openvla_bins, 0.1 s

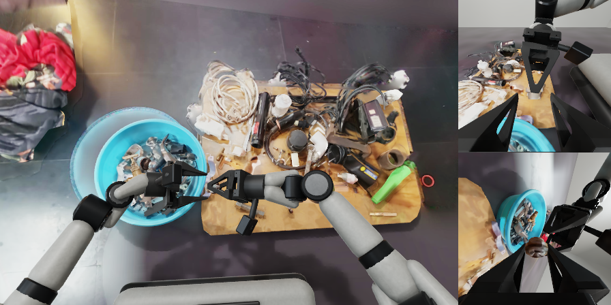R -33 86 720, -88 6 47, -47 -26 -84, 37. L -65 82 711, 94 7 34, 4 95 -32, 56. Camera 891, 4 -33 -94

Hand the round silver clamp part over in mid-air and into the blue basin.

128 128 128 128 128 128 0 134 128 130 128 128 128 162
